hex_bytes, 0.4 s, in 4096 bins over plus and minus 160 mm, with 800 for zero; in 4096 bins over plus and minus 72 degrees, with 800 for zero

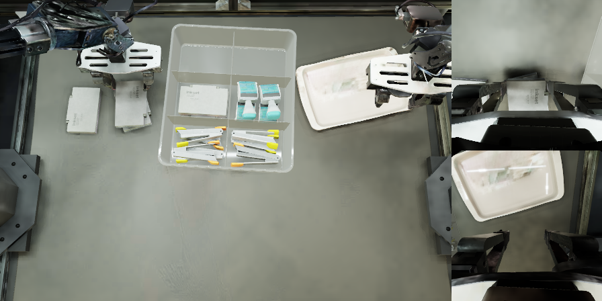R 287 723 280, 1 100 0, 100 -1 -6, 49. L -207 822 362, -1 100 0, 100 1 3, 59. Camera 850, -1 97 26, 100 1 0

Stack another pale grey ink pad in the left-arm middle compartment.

8008008008008008003B17919F7534804806A53740
